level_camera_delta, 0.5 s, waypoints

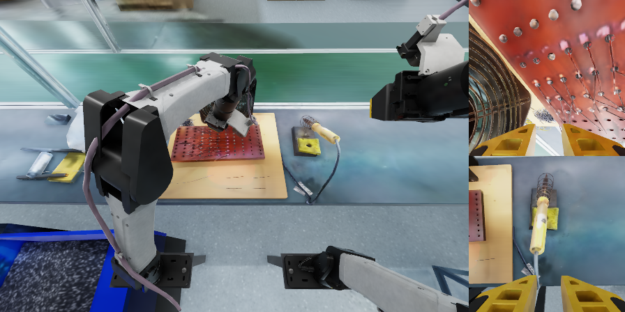R 284 235 235, 1 86 51, 100 0 -3, 17. L -61 438 382, -26 92 30, -39 19 -90, 18. Camera 550, -1 87 50, 100 1 0

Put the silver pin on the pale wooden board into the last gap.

R500500500500500500501 L415493460506395463501
